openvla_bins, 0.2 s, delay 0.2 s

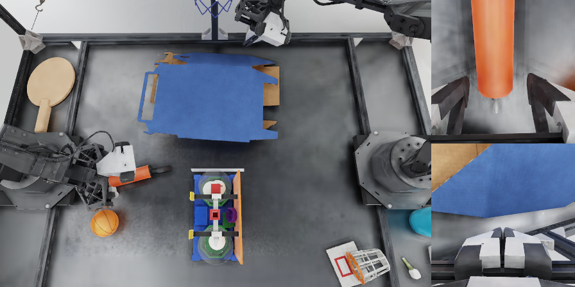R 92 -303 757, -39 34 86, -92 -21 -34, 0. L -267 99 668, 10 26 96, 27 92 -28, 54. Camera 688, -1 -29 -96

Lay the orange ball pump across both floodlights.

128 128 128 128 128 128 0 129 127 125 128 129 127 56
